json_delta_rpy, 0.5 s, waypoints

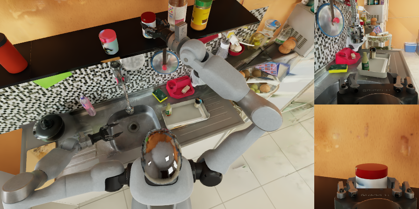R 592 27 756, 82 57 -4, 57 -82 0, 64. L 320 242 208, 46 -86 -21, -88 -47 0, 66. Camera -177 11 1243, 54 -1 -84, -5 -100 -2

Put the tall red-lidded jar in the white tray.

{"right": {"position": {"x": -86.4, "y": -63.3, "z": 10.0}, "rotation": {"roll": -0.8, "pitch": 0.8, "yaw": 0.4}, "grip": 0.45}, "left": {"position": {"x": -0.1, "y": -0.1, "z": 0.0}, "rotation": {"roll": 0.0, "pitch": -0.1, "yaw": 0.0}}}
